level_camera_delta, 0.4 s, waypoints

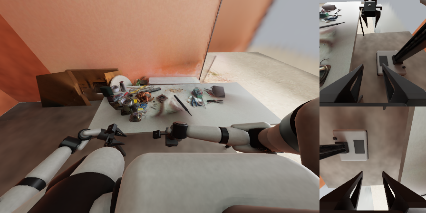R 65 599 264, -9 100 0, 1 0 100, 49. L -210 548 256, 84 54 0, 0 0 -100, 46. Base. Camera 691, 0 72 70, 100 -1 0

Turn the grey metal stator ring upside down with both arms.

R500500499501500500501 L501499500499499499501 B519506493
